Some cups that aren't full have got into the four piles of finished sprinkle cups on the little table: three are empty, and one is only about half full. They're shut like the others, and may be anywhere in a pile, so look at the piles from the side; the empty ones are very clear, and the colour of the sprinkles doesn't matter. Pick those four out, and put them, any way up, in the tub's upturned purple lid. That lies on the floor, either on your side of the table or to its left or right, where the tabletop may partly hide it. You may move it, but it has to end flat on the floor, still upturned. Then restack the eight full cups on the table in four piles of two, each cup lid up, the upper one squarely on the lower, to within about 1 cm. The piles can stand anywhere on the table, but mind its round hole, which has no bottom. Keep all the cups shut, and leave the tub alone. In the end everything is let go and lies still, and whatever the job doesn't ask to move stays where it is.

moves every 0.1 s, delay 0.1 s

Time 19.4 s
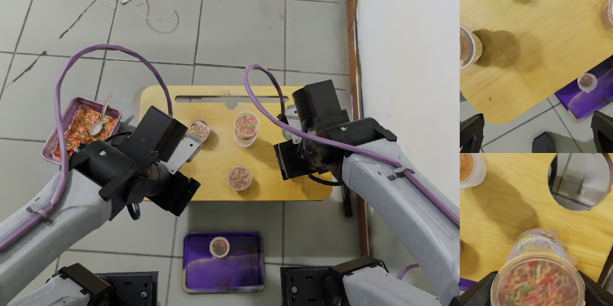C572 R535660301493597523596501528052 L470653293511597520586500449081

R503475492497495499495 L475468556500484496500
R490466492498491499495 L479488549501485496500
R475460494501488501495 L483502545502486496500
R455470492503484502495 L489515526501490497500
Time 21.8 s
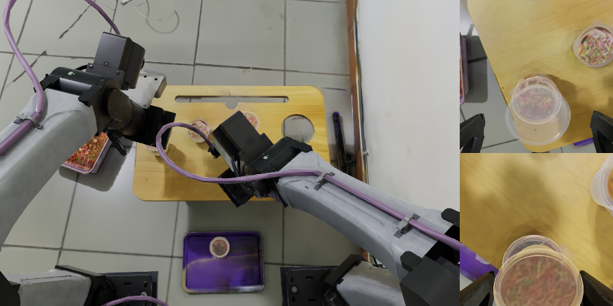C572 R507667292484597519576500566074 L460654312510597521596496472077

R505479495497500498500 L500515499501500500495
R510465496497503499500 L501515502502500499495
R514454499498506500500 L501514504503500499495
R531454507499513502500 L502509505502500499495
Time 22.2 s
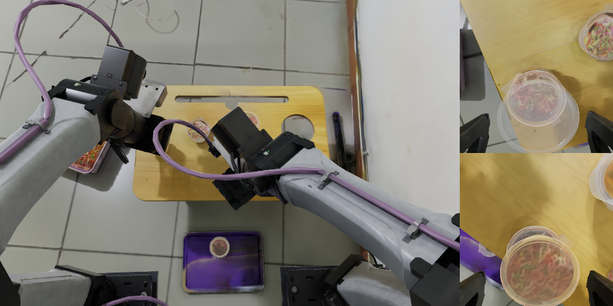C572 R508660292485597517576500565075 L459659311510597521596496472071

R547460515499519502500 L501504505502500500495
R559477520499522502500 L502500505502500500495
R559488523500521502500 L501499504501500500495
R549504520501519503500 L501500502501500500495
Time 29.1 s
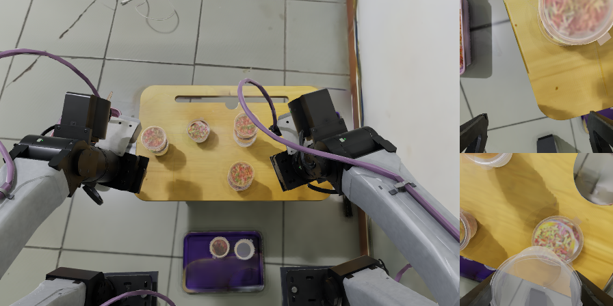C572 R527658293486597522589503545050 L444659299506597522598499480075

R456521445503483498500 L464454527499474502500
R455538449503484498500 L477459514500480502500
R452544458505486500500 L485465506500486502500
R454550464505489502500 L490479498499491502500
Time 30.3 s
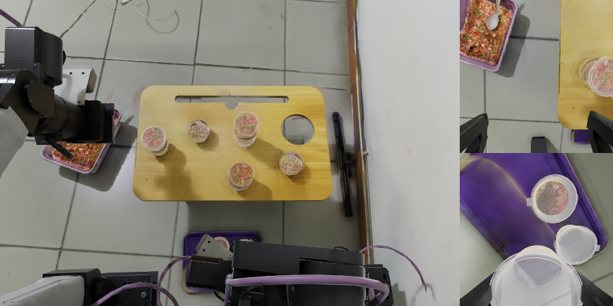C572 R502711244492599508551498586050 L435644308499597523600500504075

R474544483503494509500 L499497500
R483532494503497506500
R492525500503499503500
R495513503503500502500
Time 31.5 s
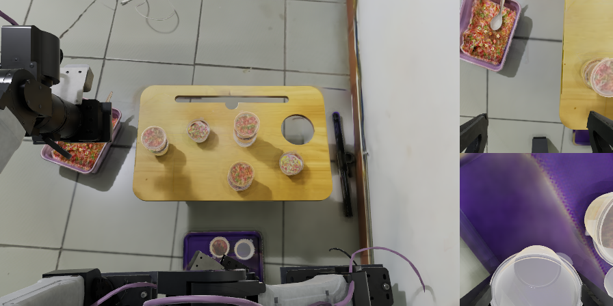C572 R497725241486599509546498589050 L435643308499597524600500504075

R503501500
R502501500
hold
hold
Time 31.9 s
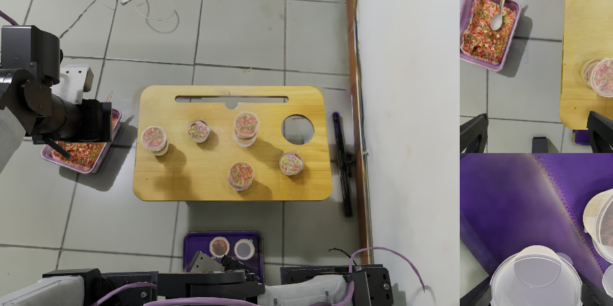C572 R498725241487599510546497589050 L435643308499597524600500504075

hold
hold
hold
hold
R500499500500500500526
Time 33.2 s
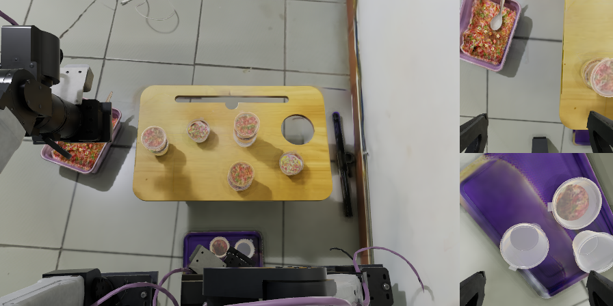C572 R499704245490599512556496583075 L435643308499597524600500504075

R531442525501510490500
R529440528500509491500
R524436530500508493500
R519432536500506495500
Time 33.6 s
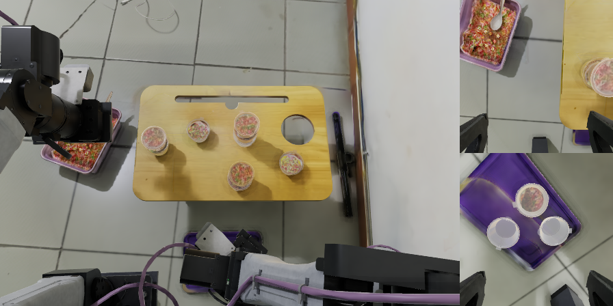C572 R504685254494599514567493574075 L435643308499597524600500504075

R519431540500505496500
R519433547499505498500
R518435549499504499500
R515439553499504501500
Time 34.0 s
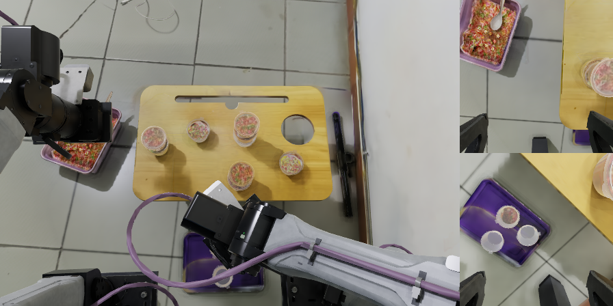C572 R507663271495599516577493564075 L435643308499597524600500504075

R511440556500503503500
R507448564501503505500
R504457569501503506500
R500478571501503506500
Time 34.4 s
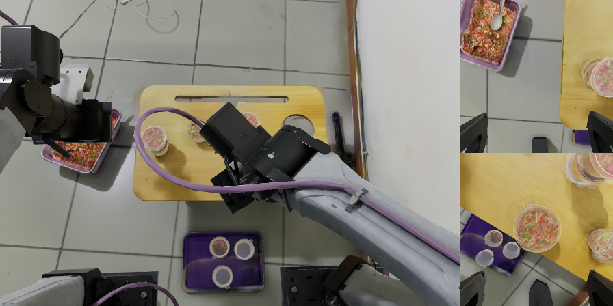C572 R510646294493598520584495554075 L435643308499597524600500504075

R496491572502503507500
R492505561502502507500
R489511555504502508500
R490513534504500507500
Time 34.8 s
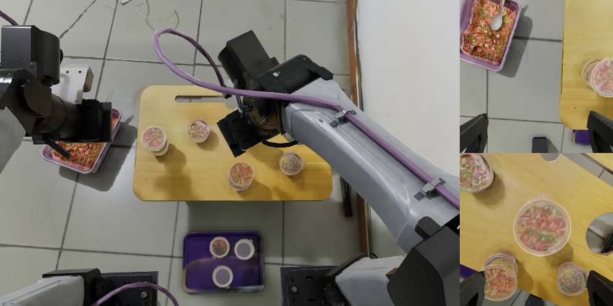C572 R511649313493598519588497548075 L435643308499597524600500504075

R492514518503499506500
R493506510503499505500
R495503506502499504500
R496500505502499504500
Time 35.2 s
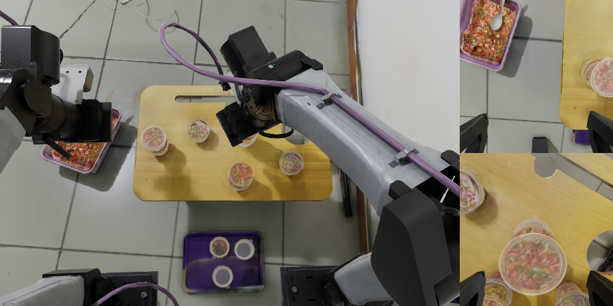C572 R511652317491598520588498547075 L435643308499597524600500504075

R496499504502499503500
R497499503501499503500
R497499503501499503500
R498499503501499503500
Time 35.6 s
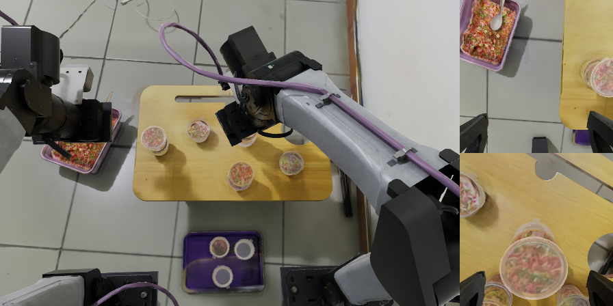C572 R510653317490597521588499547075 L435643308499597524600500504075

R499499502
hold
R499498500
hold
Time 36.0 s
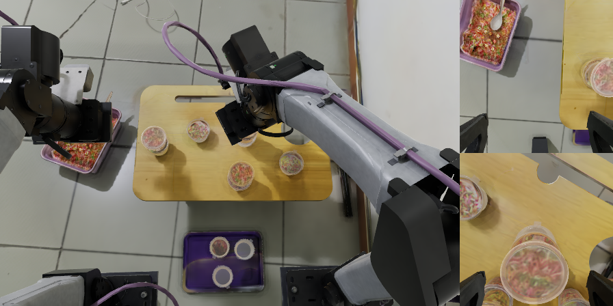C572 R510653318488597521588500548075 L435643308499597524600500504075

hold
hold
hold
hold
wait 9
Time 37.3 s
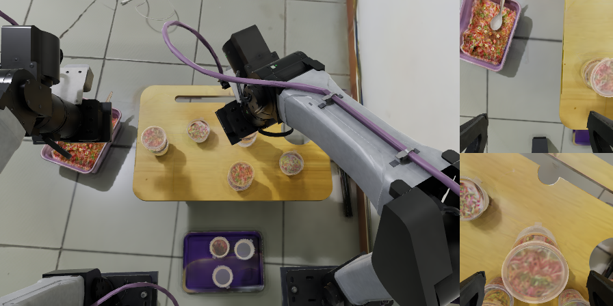C572 R510652318488597521588501548075 L435643308499597524600500504075

hold
R500510498500500499495
R500520496500500500495
R500523497500500500495
R499519502501500500495
R496509507503500501495
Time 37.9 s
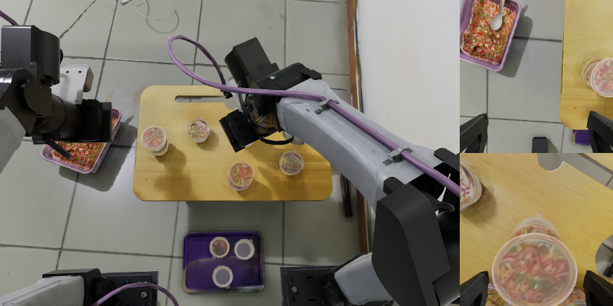C572 R511658315489597519588501548068 L435643308499597524600500504075

R496506507502500501495
R497506505501500500495
R498506503500500500495
R499506502500500499495
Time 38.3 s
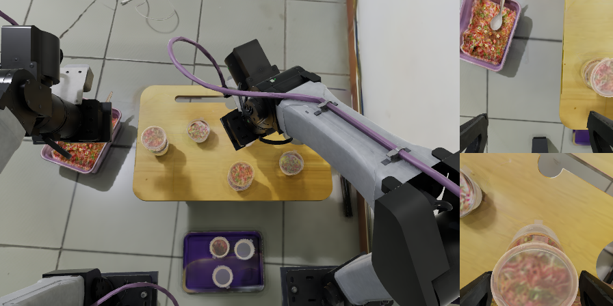C572 R510658317488597522588501548061 L435643308499597524600500504075

R499506502499500499495
R499506501499500499495
R499506500499500499495
R499504500499500500495
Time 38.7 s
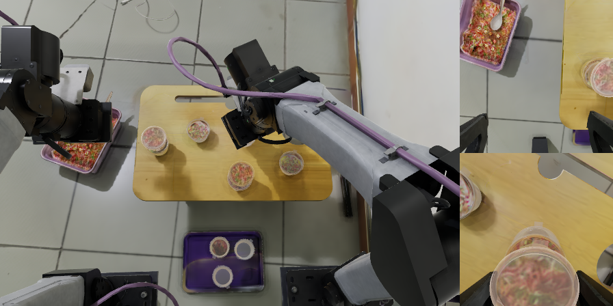C572 R510659317488597521588501548054 L435643308499597524600500504075

R499501500500500500495
R501489497498499499495
R504477493497498498495
R491469497498496499495
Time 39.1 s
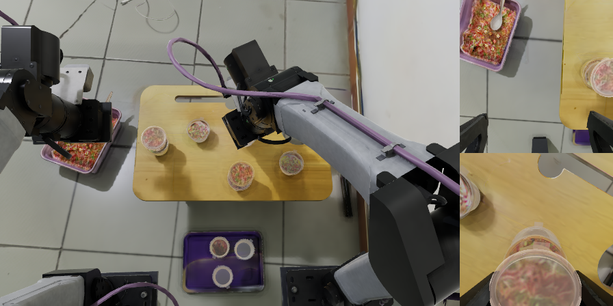C572 R510659316489597520588501548052 L435643308499597524600500504075

R478463502500494500507
R458471507502492501500
R446484508501491501500
R442508507500490500500
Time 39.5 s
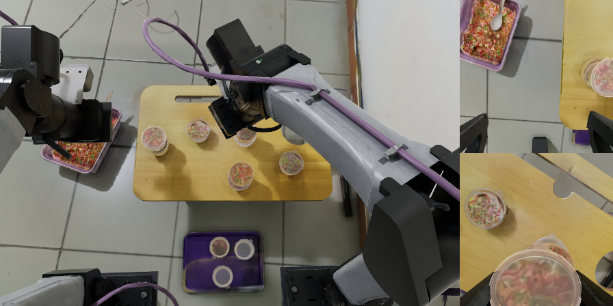C572 R501650319485597522584501554052 L435643308499597524600500504075

R444523507501490500500
R459532506501492501500
R470534508503494502500
R486527508502496502500
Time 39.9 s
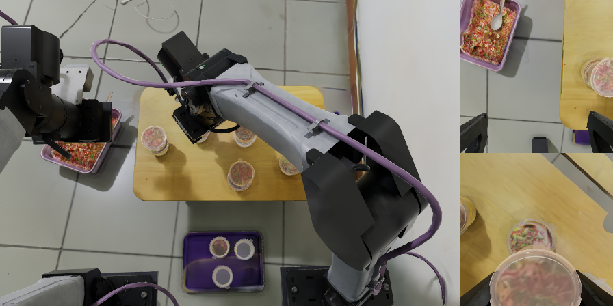C572 R484661320485597517577501564052 L435643308499597524600500504075

R496524504501498501500
R500515500
R500507500
R499501502
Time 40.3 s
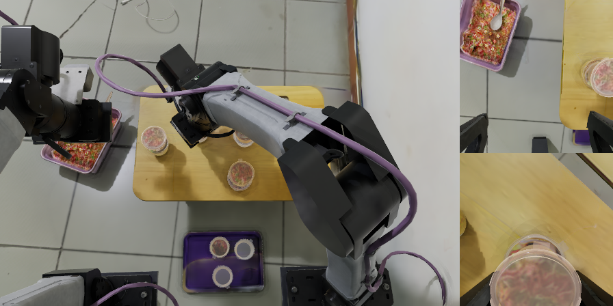C572 R484667320485597517577501564052 L435643308499597524600500504075

R499499502
hold
hold
hold
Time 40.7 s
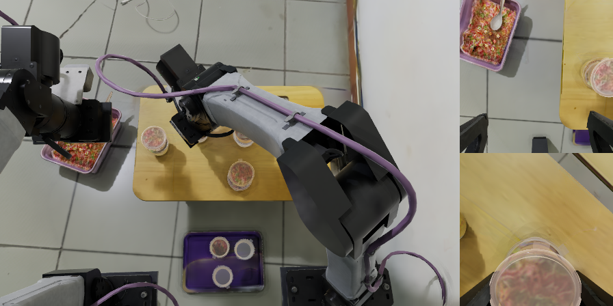C572 R483667321484597518576500565052 L435643308499597524600500504075

R501498499498499498500
R501496498497500496500
R501496498495500494500
R501495498494500493500
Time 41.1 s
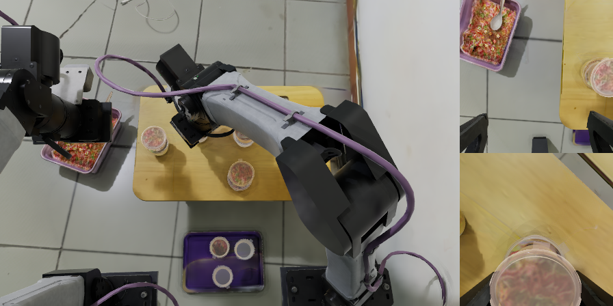C572 R483667321486598516576500565052 L435643308499597524600500504075

R501498496494500493500
R503501494493500492500
R504502493495500493500
R503500495496500495500
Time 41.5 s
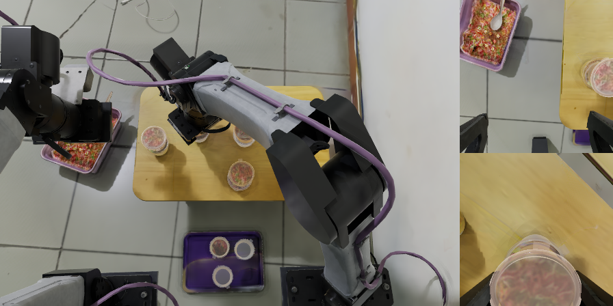C572 R483667321490599511576500565052 L435643308499597524600500504075

R504500494497500496500
R503500496498500497500
R502500496498500497500
R502500496498500498500
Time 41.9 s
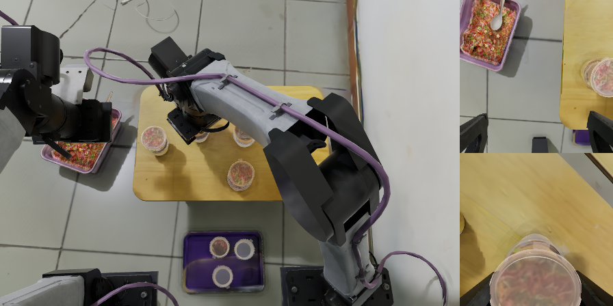C572 R483667321491599511576499565052 L435643308499597524600500504075

R502500496
R501500497
R501500498
hold
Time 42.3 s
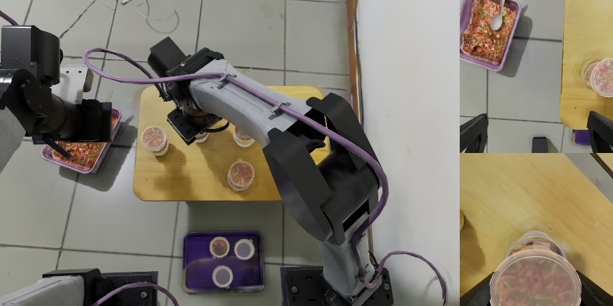C572 R483667320493599510576499566052 L435643308499597524600500504075

hold
hold
hold
R499500500500500500524
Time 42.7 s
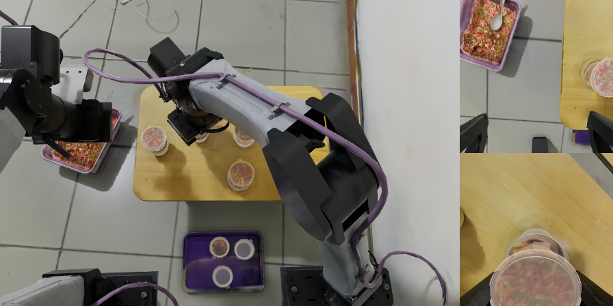C572 R483667320493599509575499566052 L435643308499597524600500504075

R500499500500500500524
R501488499500501500514
R503475499500501500500
R506462500502503502500
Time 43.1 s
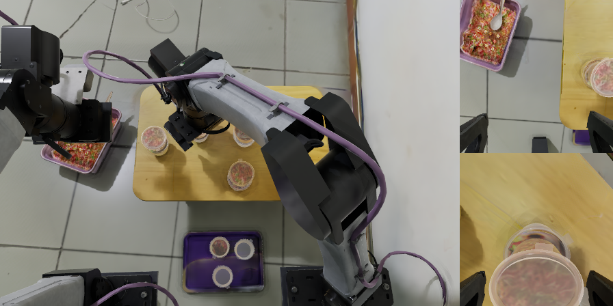C572 R484666319495600507575499566075 L435643308499597524600500504075

R510453502504504504500
R528452502507508507500
R541450504510511510500
R555467505511513510500
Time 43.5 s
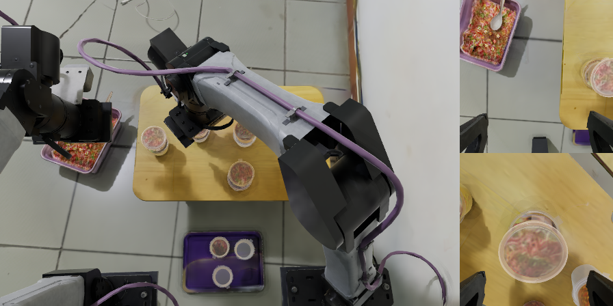C572 R490656318493599510578499563075 L435643308499597524600500504075

R556484507511513509500
R543504507510511508500
R530515507509509507500
R515516506508506506500
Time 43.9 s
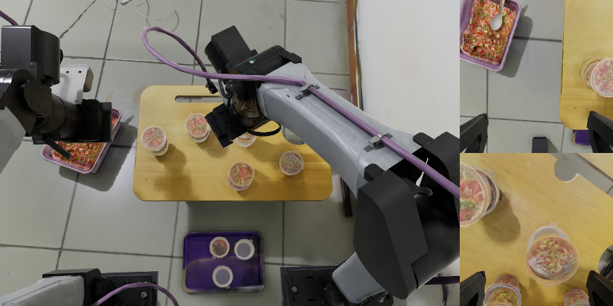C572 R508657316492599515586499551075 L435643308499597524600500504075

R505513505507504505500
R499502507507502505500
R498495509507502505500
R498492509506502505500
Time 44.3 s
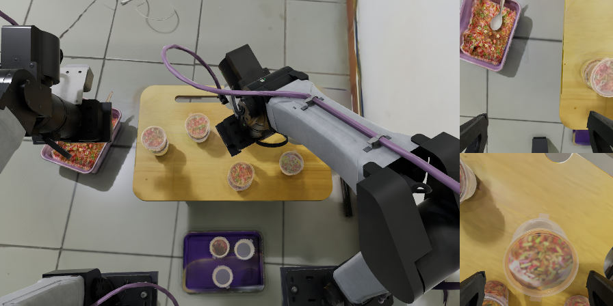C572 R510662315491598517587499550075 L435643308499597524600500504075

R499492507505502504500
R500492505504502503500
R500493504504502503500
R501493504504502503500
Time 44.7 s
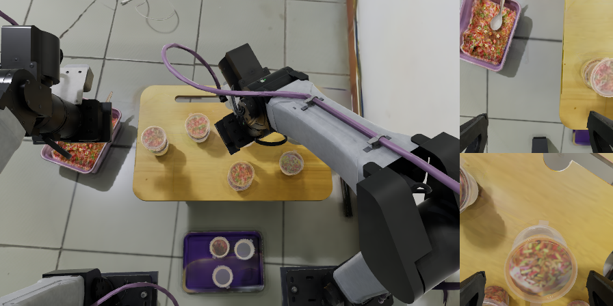C572 R509662316490598519587499549075 L435643308499597524600500504075

R501493503503501503500
R500496503
hold
R499501499
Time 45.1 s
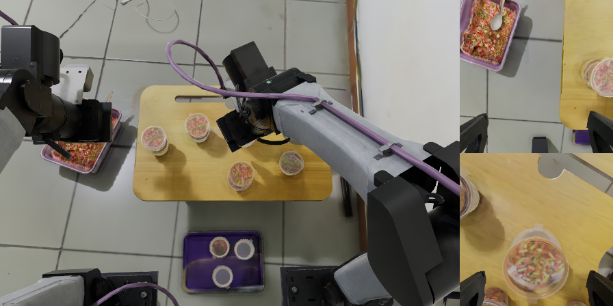C572 R510660317488597522588500548075 L435643308499597524600500504075

R500502498
R500502498
hold
hold
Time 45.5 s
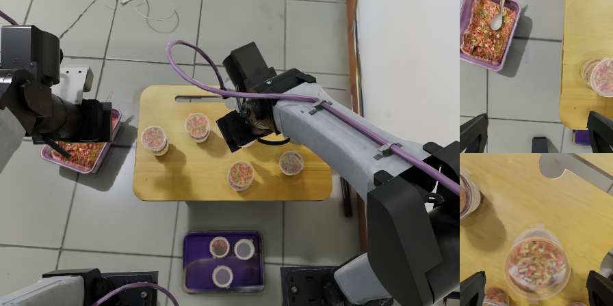C572 R510660317488597522588500548075 L435643308499597524600500504075

hold
R500510500500500499495
R500520500500500499495
R500524500500500499495
R499524501499500499495
